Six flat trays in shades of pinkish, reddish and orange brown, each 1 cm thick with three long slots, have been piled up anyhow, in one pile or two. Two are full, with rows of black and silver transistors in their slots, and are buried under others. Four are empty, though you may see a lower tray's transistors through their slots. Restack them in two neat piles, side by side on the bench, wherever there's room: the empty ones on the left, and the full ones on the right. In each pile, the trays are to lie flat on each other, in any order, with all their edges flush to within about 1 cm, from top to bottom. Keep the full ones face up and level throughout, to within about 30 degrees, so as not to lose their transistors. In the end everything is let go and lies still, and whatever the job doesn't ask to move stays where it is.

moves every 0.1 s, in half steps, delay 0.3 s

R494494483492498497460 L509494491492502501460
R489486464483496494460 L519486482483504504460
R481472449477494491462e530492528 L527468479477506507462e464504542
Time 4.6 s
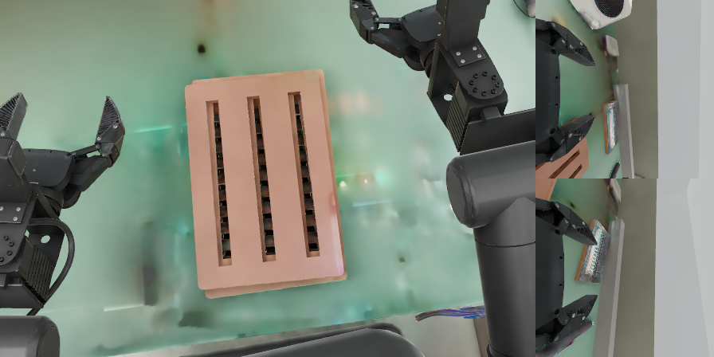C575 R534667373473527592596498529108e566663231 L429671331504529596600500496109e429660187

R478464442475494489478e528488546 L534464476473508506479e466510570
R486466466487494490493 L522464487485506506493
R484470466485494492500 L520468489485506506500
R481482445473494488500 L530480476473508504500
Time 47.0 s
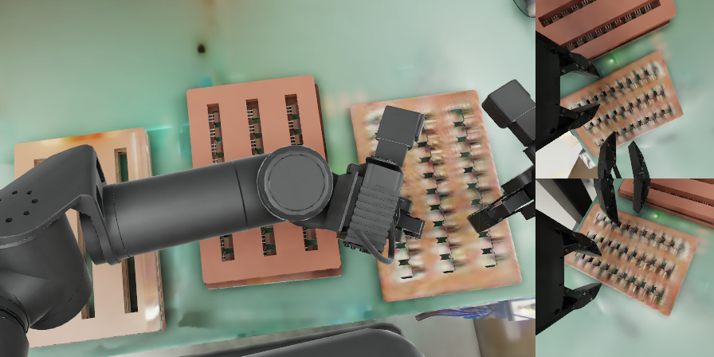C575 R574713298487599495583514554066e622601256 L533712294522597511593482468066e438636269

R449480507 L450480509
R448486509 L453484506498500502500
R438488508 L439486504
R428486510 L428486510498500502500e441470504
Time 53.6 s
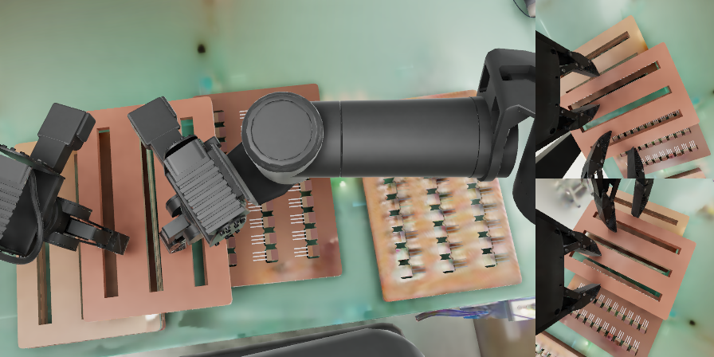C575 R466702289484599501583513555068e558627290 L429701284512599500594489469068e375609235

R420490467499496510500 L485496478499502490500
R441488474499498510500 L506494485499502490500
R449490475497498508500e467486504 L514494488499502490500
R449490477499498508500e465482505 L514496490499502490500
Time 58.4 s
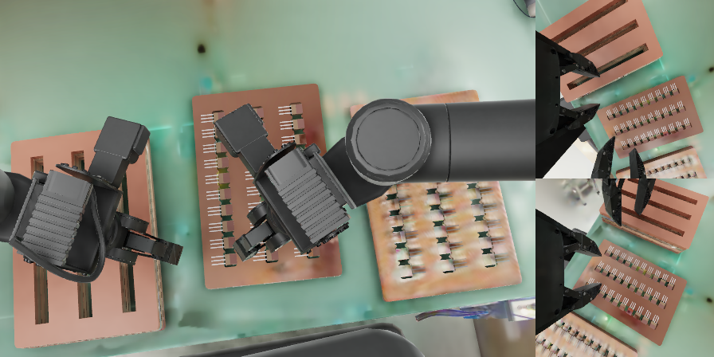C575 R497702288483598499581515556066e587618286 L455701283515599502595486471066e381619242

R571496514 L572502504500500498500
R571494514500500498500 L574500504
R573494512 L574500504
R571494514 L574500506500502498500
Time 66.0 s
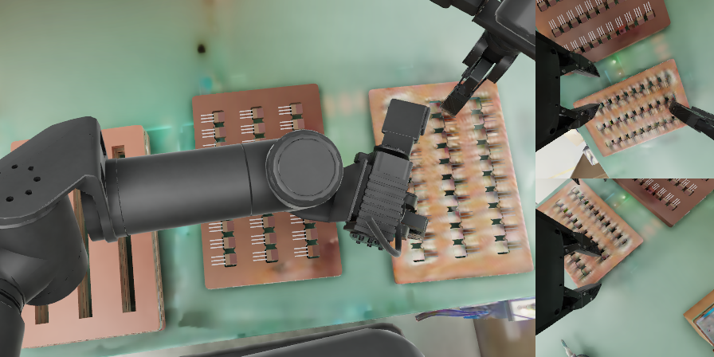C575 R565716343489599492558513580066e596610284 L534710293519598506594484469066e442630274

R503472505
R508470499500504500500
R512476485502506500500
R514482457502510500500
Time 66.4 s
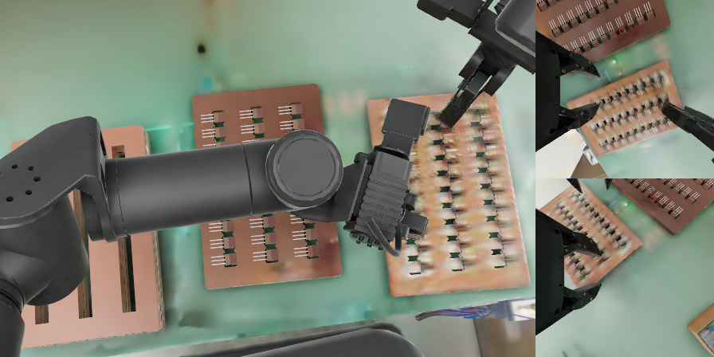C575 R563714340488599489558516580066e599609282 L534710293519598506594484469066e442630274

R520486440500514500500 L502500500
R521490432500516500500
R523492433500516500500
R522492428500514500500 L500502500
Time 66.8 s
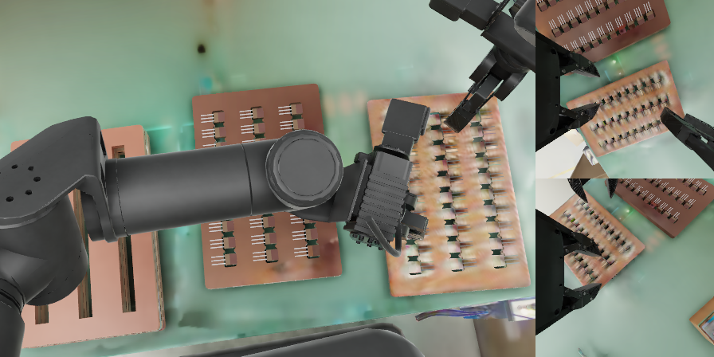C575 R566711332488599491564515576066e604608278 L534710293519598506594483469066e442630274

R524494431500516500500
R524496431500516500500 L502500500
R525498435500514500500
R518500454500508500500
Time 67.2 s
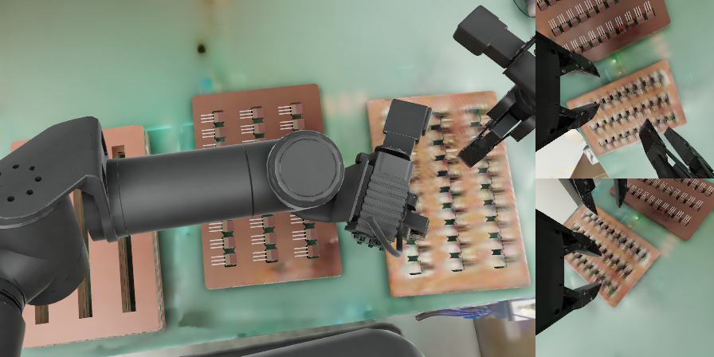C575 R570709318487599493572514568066e614606268 L534710292519598506594483469066e442630274

R515502464500508498500
R511500465500508500500
R513502463500508500500
R512502471500506498500
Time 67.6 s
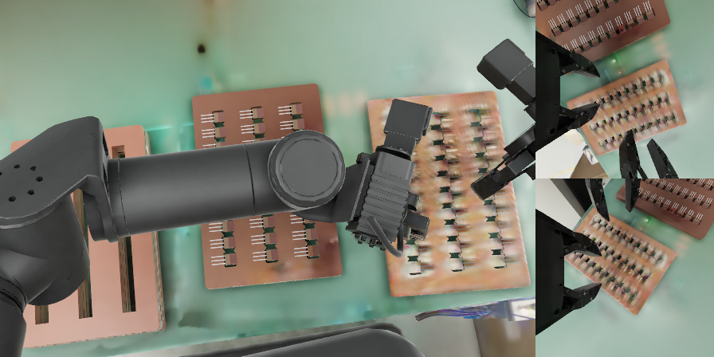C575 R574709308487599494577514562066e620604260 L534710293519598506594484469066e442630274

R509502475498504500500 L502500500
R506502483500504500500
R506502483
R504504482500504500500
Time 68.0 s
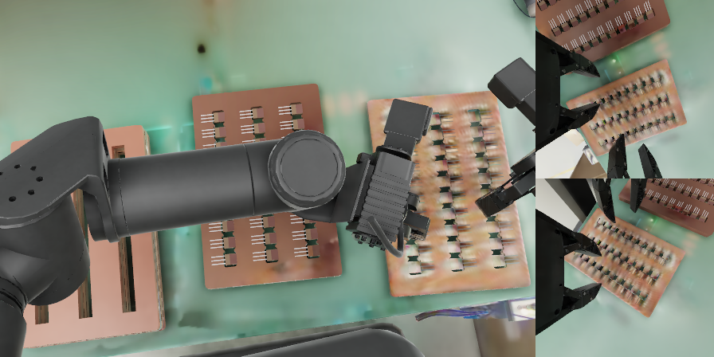C575 R576710303486599495580514558066e622601256 L534710293519598506594484469066e442630274

R504504484 L502500498e499508494
R506504485 Le499508494
R506504487500502500500
R503502492
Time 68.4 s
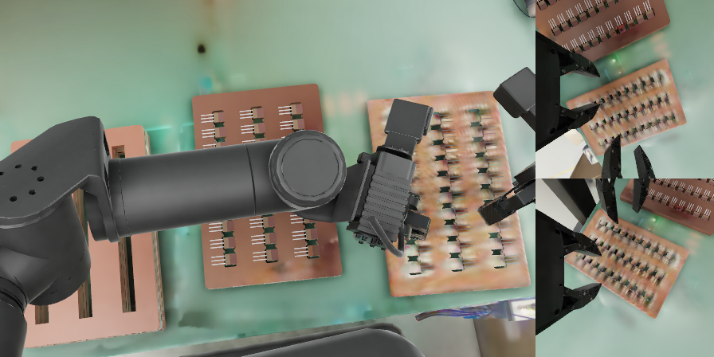C575 R577710300486599496582514556066e623600253 L534710292519598506594484469066e442630274

R503500496
hold
hold
hold
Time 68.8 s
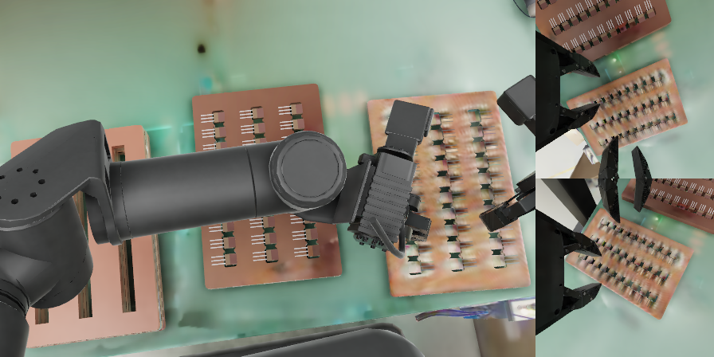C575 R577711298486599496582514555066e624599252 L535710292519598506594484469066e442630273

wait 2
R510502499500506500500 L490500511503504496500
R520504499500512500500 L481500520505510495500
R520516499498510498500 L481512518504506499500
R510526499 L491522507
R498528500 L496528497
R498526498 L499526496
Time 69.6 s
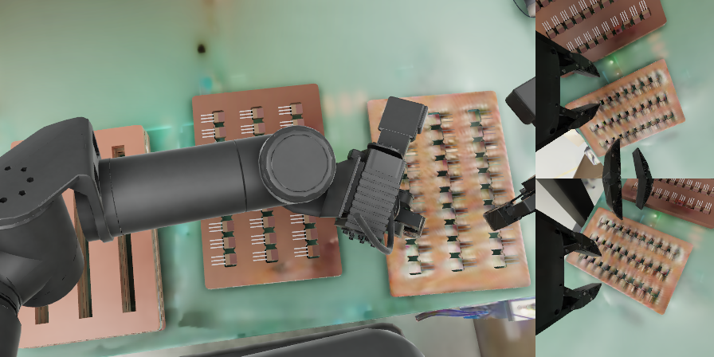C575 R580712298486599496585514551066e624599251 L533711295522597508592482465066e441630273

R496518497 L500518498
R492510497 L498510498e503514492
R480504499 L500504498e501512492
R468504498 L501502496
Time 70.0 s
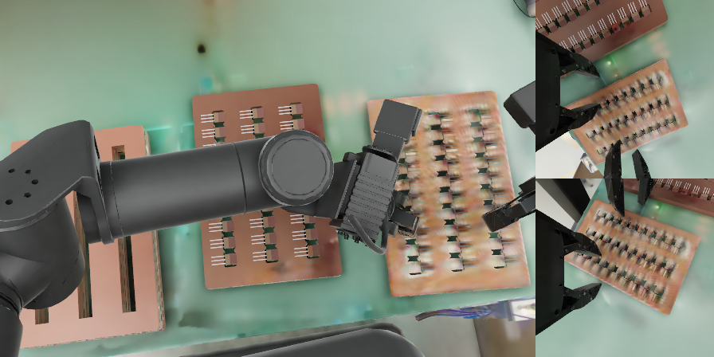C575 R580717298486599496585514551066e624601252 L532716295522597508592482465066e441631273

R460502497 L498504500
R456500496 L500502498
R437500491499498508500 L513498494500502500500
R417500487500496512500 L526494489500502498500
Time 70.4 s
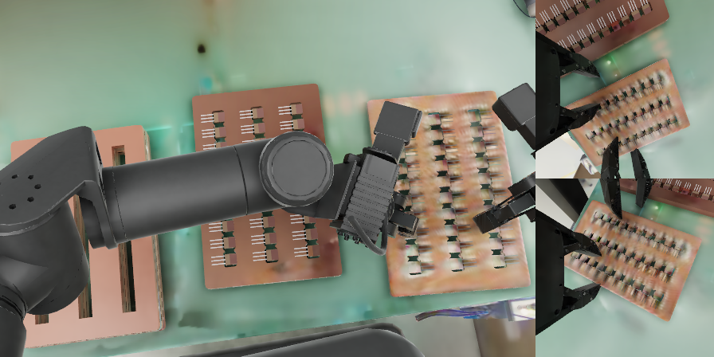C575 R577717298488599497586512550066e623603254 L533716295522597508592482465066e442632272

R423498486498496512500 L528490488
R500500500500500500500 L500500500500500500500
R500500500 L500500500
R497504504
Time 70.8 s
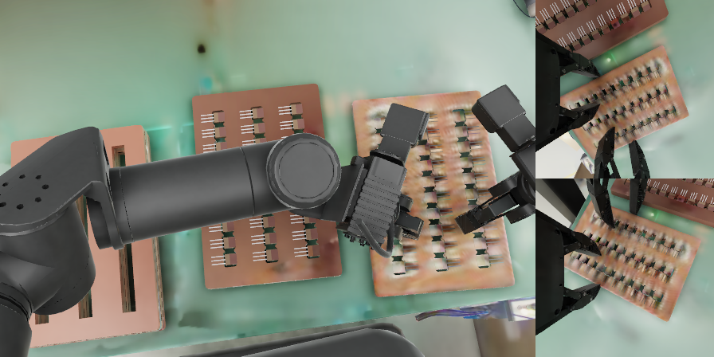C575 R571717298488599497586511550067e622604255 L534716294520597509592484464066e443633272

hold
hold
hold
hold
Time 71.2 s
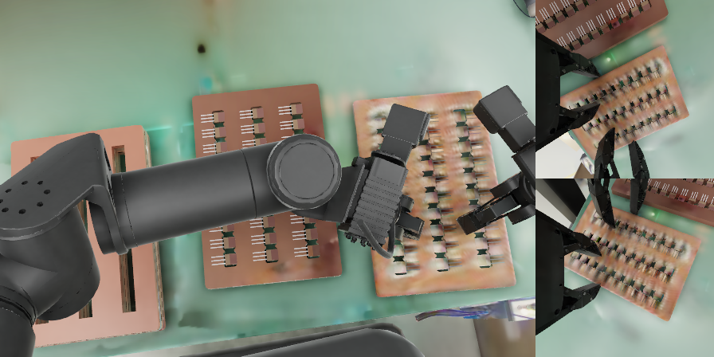C575 R572717298488599498585512551066e622604255 L534716294521597508592484464066e443634271

hold
R500500498496500499500 L496500501
R498498498 L492500501500498500500
R486498498496500501500 L498498500
R474498496497498504500 L509496495500500498500
R466498495 L515494492
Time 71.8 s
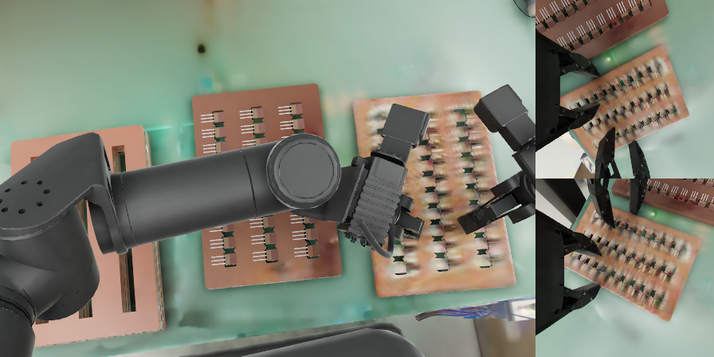C575 R572717298488599496586512550066e622604255 L534716294521597508592483464066e443634271

R454498494501498508500 L515494490
R446496493501498510500 L520492489
R439496492498498512500 L526490487499502496500
R500500500500500500500 L500500500500500500500
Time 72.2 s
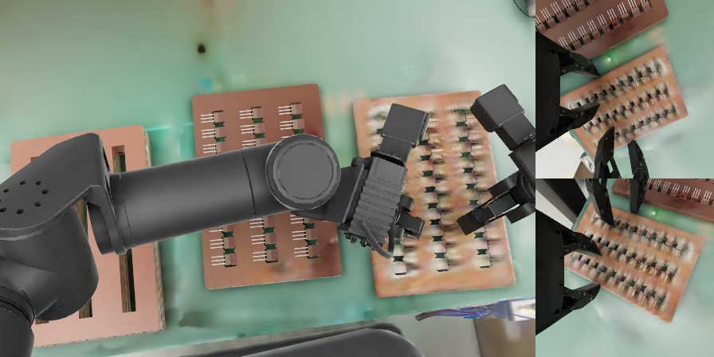C575 R571717297489599496586511550067e621605256 L534715294520598508592484464066e443634271

R500500500500500500500 L500500500
R490500501
R490498499
R492496499
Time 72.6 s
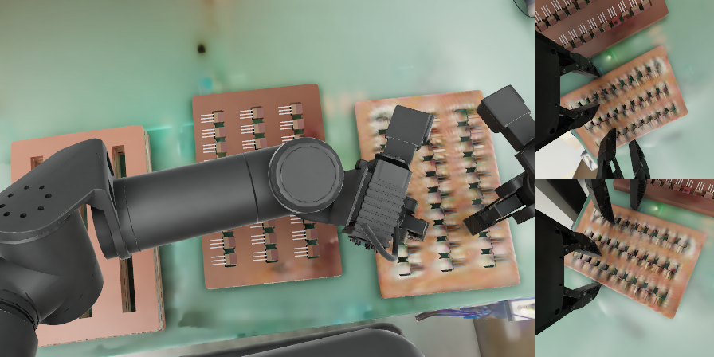C575 R574717297491600496586510550067e622604255 L535715294521597509592483464066e443635270

R492496499
R494498501
R496498501
R496498501
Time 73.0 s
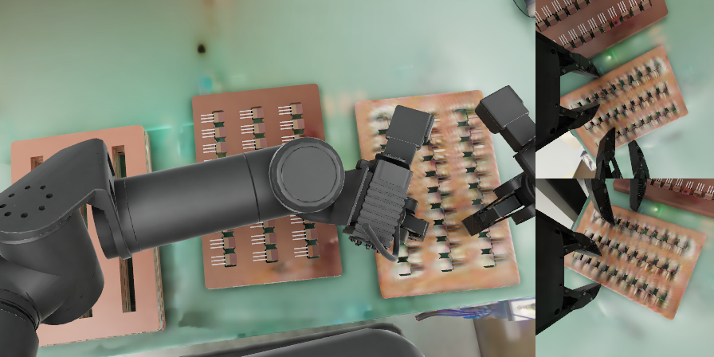C575 R574717297491600496586510550066e622604255 L535715294521597509592483464066e443635270

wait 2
R499496504497496510500 L488500502498498500500
R499494508493494519500 L473498504498496498500
R493494509496498514500 L477504505
R481496505 L492508501
R476498501 L500506498
R468498500 L498506500
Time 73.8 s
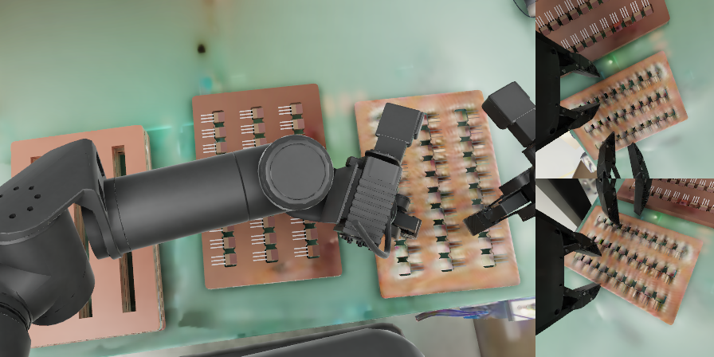C575 R573716297482598492584519552066e622604255 L532715294521597508593483467066e441635270

R470498498 L500506500
R474498498 L502504500
R474498498501498504500 L513498496
R468496496501498506500 L519496493500502500500
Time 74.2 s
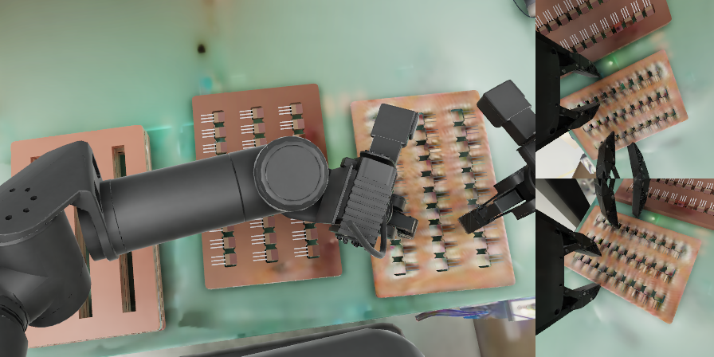C575 R570717297483598493584518551066e621604256 L532716294522597508593482467066e441636270

R460496495501498506500 L528492490
R450496493501498508500 L534486486499504494500
R450482493501498506500 L534470486499504492500
R450468493503498505500 L534454486499504492500
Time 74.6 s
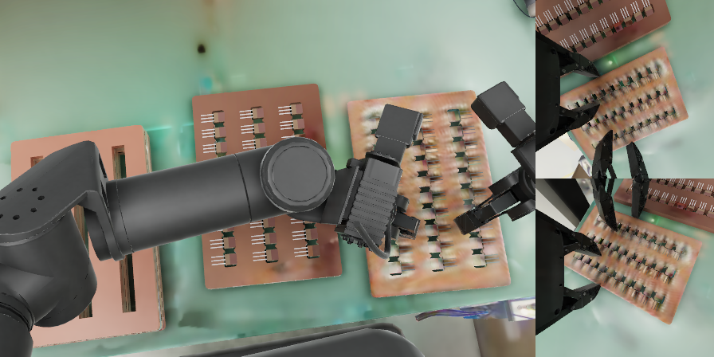C575 R570717297485599494584516552067e621605256 L533716294519598509593485466068e442636270

R450456495501498506500 L530442490499504490500
R448450497501498510500 L525436495500504488500
R423452500501498510500 L498440498499504490500
R404456497499498510500 L476444497497504492500
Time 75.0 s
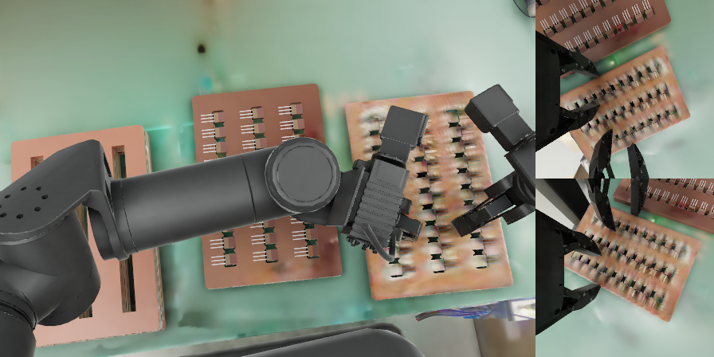C575 R569713297489599496585512552068e621604257 L532713293518598508593486466068e441635270

R415472499498496512500 L490460497499502492500
R415482499498496512500 L490472499499504492500
R402486495497496510500 L472478496497504492500e456476508
R389488497497496510500 L462478499497504494500e447472507
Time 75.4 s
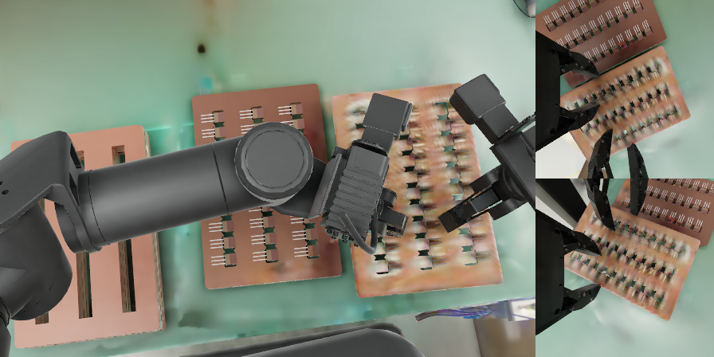C575 R561707298489599497585511552068e619605259 L524707294517598507593486466068e434633271

R390490495496496512500e463544535 L460478499499504494500
R390490493496496512500e461544533 L460480497497504494500
R392490491497498510500 L462482495495504491500
R394488494497498510500 L464480499497504492500
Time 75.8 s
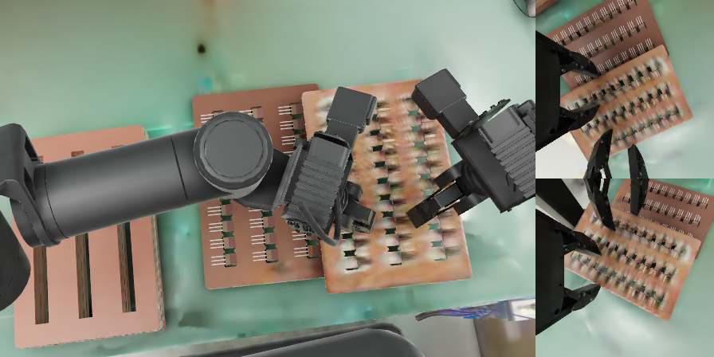C575 R549707299490599497584510553068e614610265 L512707295515599506593487466068e424630271

R392488493497498510500 L462480499497504492500
R396488494497498510500 L464480499497504492500
R396490492497496510500 L464484499497502494500
R396492492497496510500 L466486499497502494500
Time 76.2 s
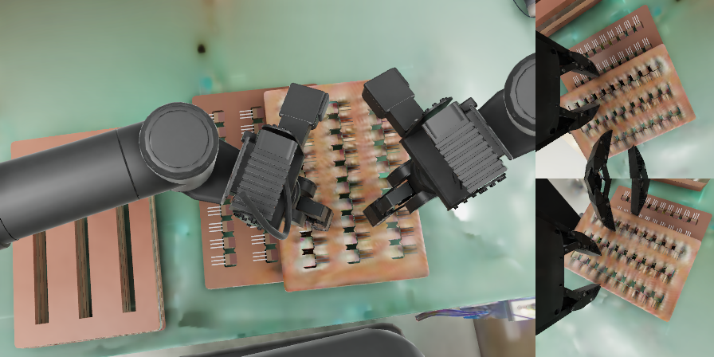C575 R534707299490599497585510552068e606617271 L497707296514599503593488466068e414627268

R400492492497496510500 L470486500497504492500
R425490490497498510500 L494484497497504490500
R435490491499498510500 L504484499497502490500
R435492491497498510500 L504486499497502490500
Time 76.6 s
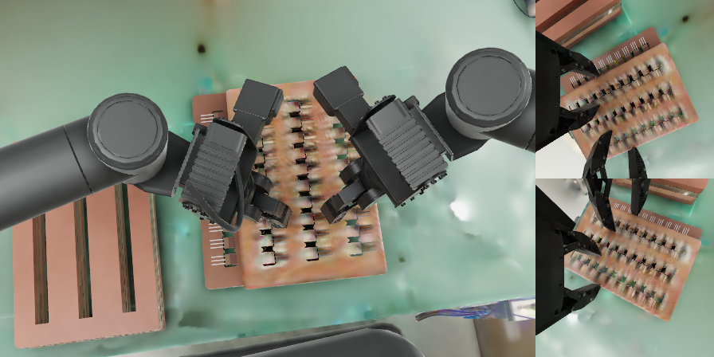C575 R520708300490599496584511553068e598622277 L483708296512599501593489466068e406624265

R433492489497498510500 L504488501499502492500
R441490490497498508500 L510486499499502492500
R445490488497496508500 L514486498499502490500
R453488488497496510500 L522484499499502490500
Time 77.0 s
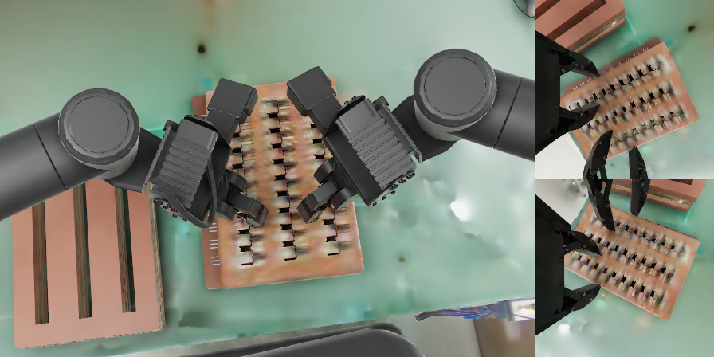C575 R514709301489599497584511553069e593624279 L477709296511599500594489466068e402623264

R457490488497498510500 L527486498499504490500
R455492488497498510500 L526488500499504490500
R451494487497498510500 L522490499497502490500
R452494485497498510500 L523490497497502490500
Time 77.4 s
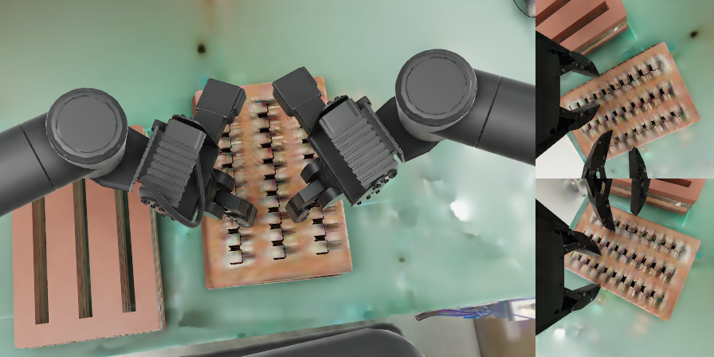C575 R511710301490599497584511553069e590625281 L474710297511599500594489466068e401622263

R454494486497496510500 L525490495499502490500
R460490484497496510500 L531486496499502490500
R464488483497496510500 L535484495499502490500
R464488483497498510500 L537484495499502490500
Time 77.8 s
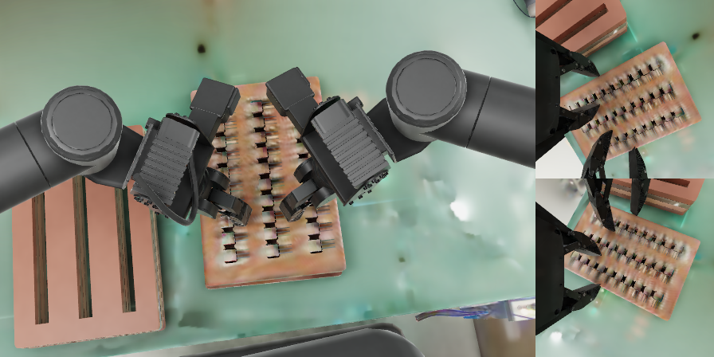C575 R509711302490599497584510553069e588626281 L472711297511599499594490466068e400622262

R464488483497498510500 L537484495499504490500
R466486483497496510500 L537482493499504490500
R466486483497496510500 L537482493497502490500
R466486483497496510500 L537482493497502490500
R466486483497498510500 L537482493499504490500
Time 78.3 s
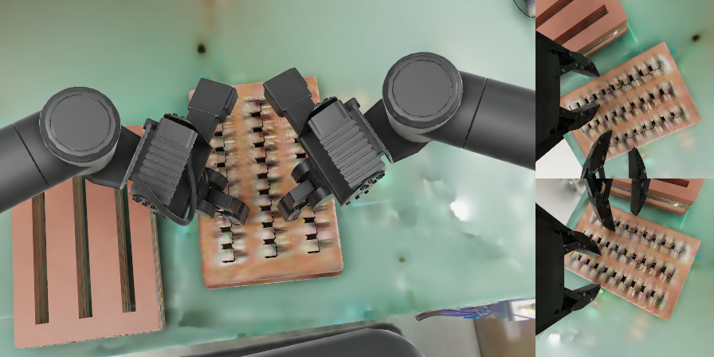C575 R509711302490599497584510553069e588626281 L472711297511599500594490466068e400622262

R466486483495498509500 L537482495499504490500
R466486483495496509500 L537482495499504490500
R466486485497496510500 L537482493500504488500
R465486487497498510500 L537482495499502490500
R466486485497498510500 L537482493499502490500
